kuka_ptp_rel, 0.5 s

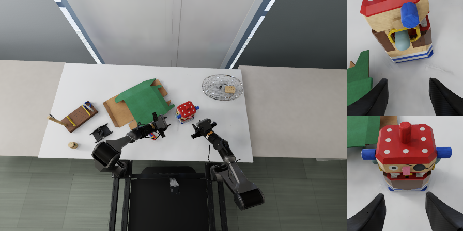R joints 19 62 -28 46 18 -52, 268 -164 173, 64 41 -65, 52 -85 -2, 45. L joints -36 95 -36 45 -23 -16, 297 26 103, 48 -64 -60, -87 -42 -26, 48. Camera 0 0 1108, 32 -2 -95, 3 -100 3

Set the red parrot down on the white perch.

R: GRIP(44.6)
L: PTP_REL {A1 -6.17, A2 -4.60, A3 1.55, A4 -22.46, A5 11.14, A6 33.39}
L: GRIP(47.9)
